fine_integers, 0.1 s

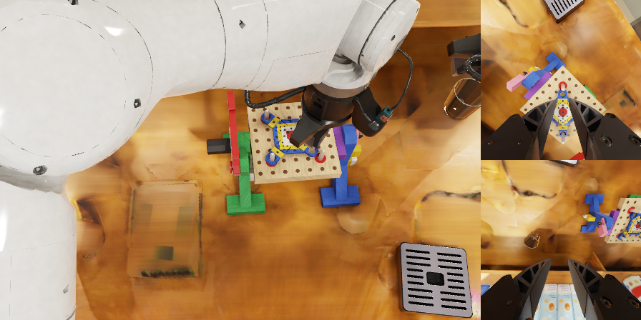R 464 -300 277, 29 3 -96, -5 100 2, 30. L 403 -89 185, -2 0 -100, -74 67 1, 31. Camera 94 39 784, 42 -1 -91, -4 -100 0
46378,-30041,27688,-635,28412,366,3009,40278,-8916,18455,12703,-28571,-59,3092

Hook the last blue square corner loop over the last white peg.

46370,-30028,27693,-620,28416,370,3138,40200,-8841,17061,12688,-28558,-158,3101
